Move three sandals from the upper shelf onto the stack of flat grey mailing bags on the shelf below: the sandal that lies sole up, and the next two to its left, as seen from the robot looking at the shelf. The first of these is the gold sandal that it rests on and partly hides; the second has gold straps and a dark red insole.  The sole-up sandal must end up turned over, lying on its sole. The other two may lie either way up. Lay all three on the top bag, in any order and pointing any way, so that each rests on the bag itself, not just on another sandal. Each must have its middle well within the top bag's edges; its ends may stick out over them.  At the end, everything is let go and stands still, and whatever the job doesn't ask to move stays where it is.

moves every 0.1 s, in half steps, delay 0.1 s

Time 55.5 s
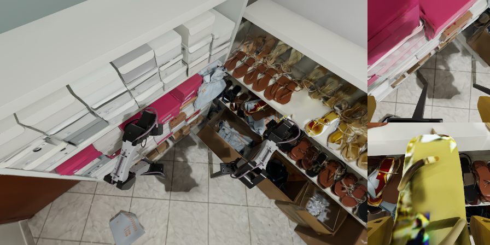C566 R654724340563558552563502422070 L450697329497588547600501504094

R487540509509522491490
R495544514509524491490
R504526506506522494490
R504532506504522496490
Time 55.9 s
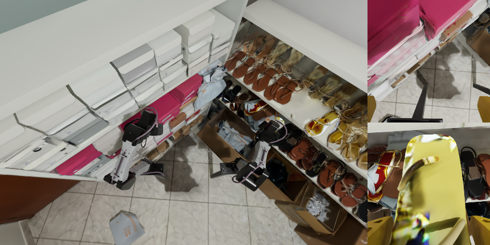C566 R649735342565557550560502420070 L450697329497588547600501504094

R503534514507522492490
R499550520507520492490
R501536508504520496490
R503534508504520494490
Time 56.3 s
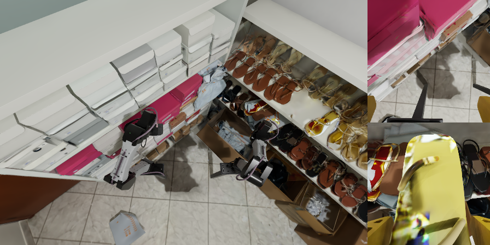C566 R648746345567556548557501418070 L450697329497588547600501504094

R503534518509522491490
R498552522507522492490
R499540508502520496490
R505534510504520494490
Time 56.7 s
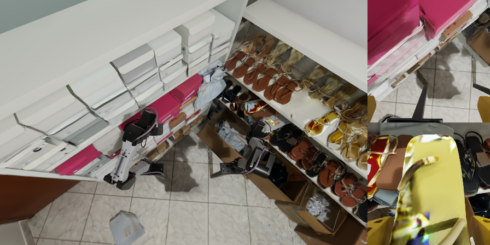C566 R645756349569556545554501416070 L450697329497588547600501504094

R509532521509522491490
R506554526507522492490
R505540510502520494490
R517534515504520494490
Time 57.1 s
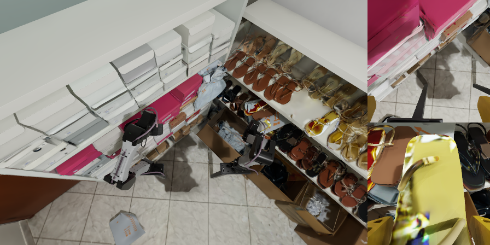C566 R644767352571556543551501414070 L450697329497588547600501504094

R530530530509520491490
R535546541507518490490
R529518538509516491490
R547502547513516491490
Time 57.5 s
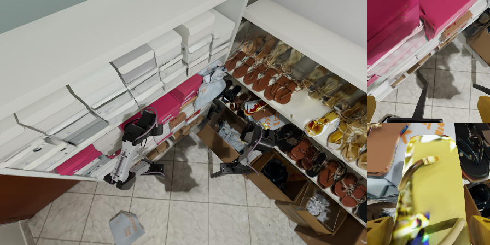C566 R646779354573557538547499412070 L450697329497588547600501504094

R564496557515516489490
R578508566513514489490
R561500544509512491490
R565494543507508492490
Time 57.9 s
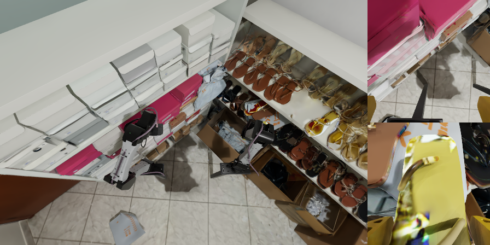C566 R652784360575556536544500410070 L450697329497588547600501504094

R577486551509508491490
R592490559511508491490
R569488547509506493490
R567486545507504492490
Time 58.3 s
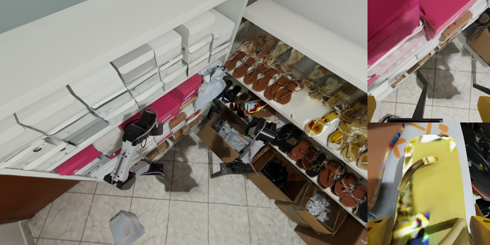C566 R662787364576555535542501409070 L450697329497588547600501504094

R577484551507502492490
R594486555507504492490
R571484541507504492490
R571484541507504492490
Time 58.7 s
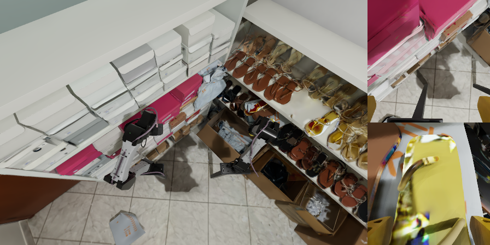C566 R672788370576555536542501409070 L450697329497588547600501504094

R575488547505502492490
R587488550505504492490
R575482541507504492490
R564482537507504492490
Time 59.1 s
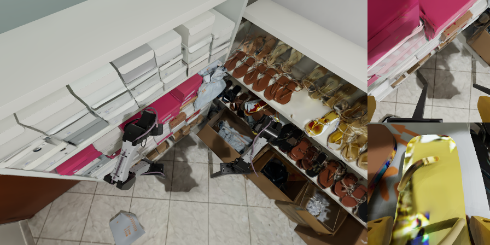C566 R681790374575555536542501409070 L450697329497588547600501504094

R556484536507504492490
R552486534505504492490
R548484527505506492490
R544482525507506492490
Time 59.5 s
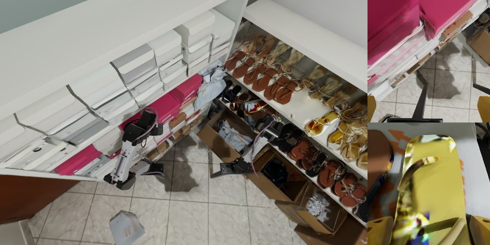C566 R687792377575556536543501410070 L450697329497588547600501504094

R542480525507506492490
R540484523507506492490
R539484521507506492490
R537486521507506492490
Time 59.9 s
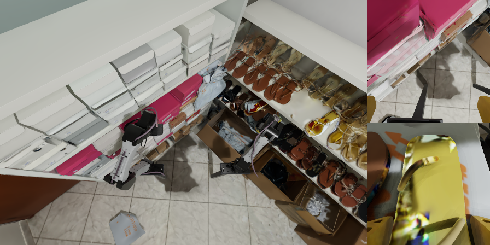C566 R690793379575555536543501410070 L450697329497588547600501504094

R533486520505506492490
R529486518505506492490
R523484516505504492490
R521482516505504492490
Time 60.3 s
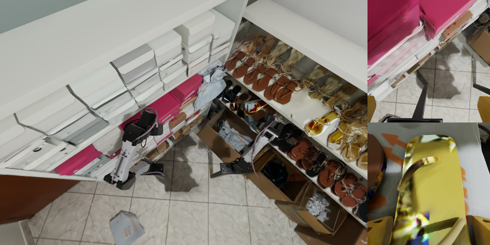C566 R692794379575555536543502410070 L450697329497588547600501504094

R521482516505506492490
R521482516504506494490
R519484511504506494490
R514486507504506496490
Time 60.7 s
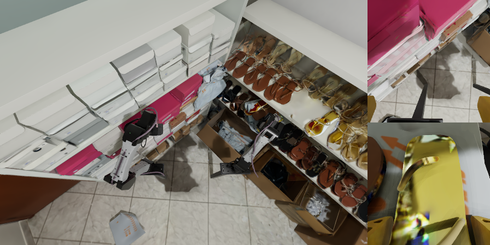C566 R693793381576554537543501410070 L450697329497588547600501504094

R508490503502504496490
R504492498
R502496498
R502496500
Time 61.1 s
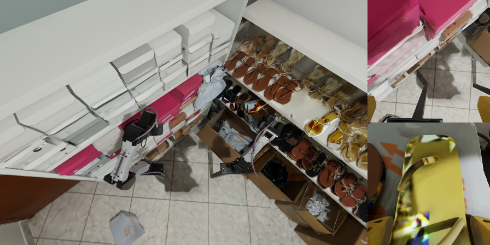C566 R695792381577553536541501409070 L450697329497588547600501504094

hold
R500496502
R500496502
hold
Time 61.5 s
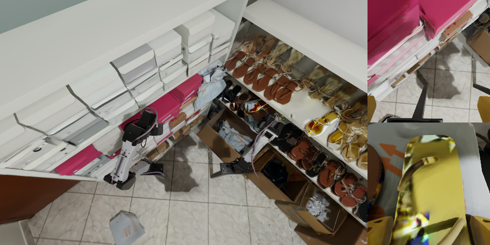C566 R695792381578552535541501409070 L450697329497588547600501504094

hold
R500498502502500500514
R500498502502500500512
R500500502500500500510
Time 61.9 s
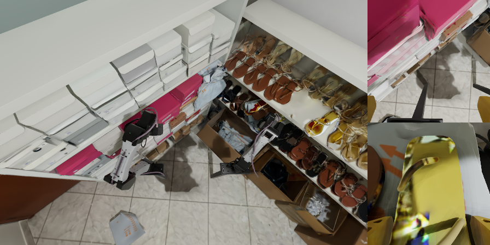C566 R695792381578552536541502409076 L450697329497588547600501504094

R496504498
R496504498
R496506498
R490488495
R485470491
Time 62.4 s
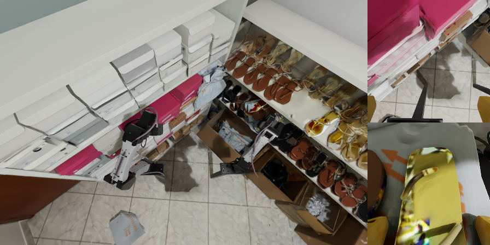C566 R695791381578551536540502409081 L450697329497588547600501504094

R461456479
R442442470
R426440471
R418446472
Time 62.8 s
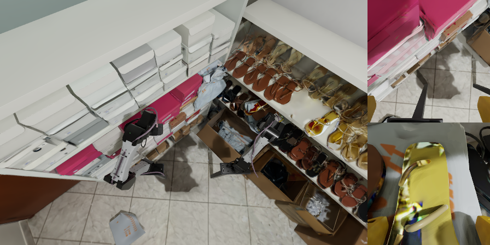C566 R690787377578553534540501408081 L450697329497588547600501504094

R418454468
R418456464
R446464472
R446460472504500496500
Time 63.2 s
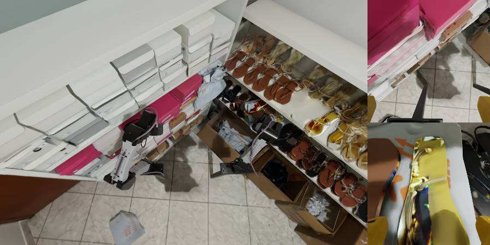C566 R677782373577553535541501409081 L450697329497588547600501504094

R440458468504498496500
R424452463504496496500
R446460476504498496500
R434450469504496494500
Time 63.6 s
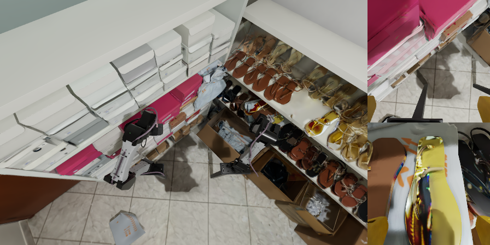C566 R668776369577551537543501410081 L450697329497588547600501504094

R415442458504494494500
R393426450505490492500
R393418450507488492500
R396424445505490492500
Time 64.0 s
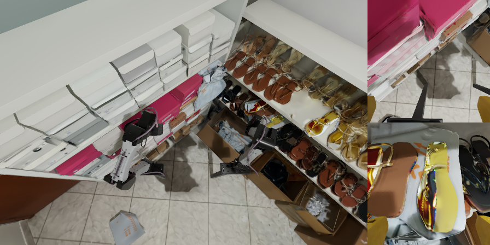C566 R654765365577548543548502412081 L450697329497588547600501504094

R398430443503492492500
R433458457502496494500
R472482472
R494508477
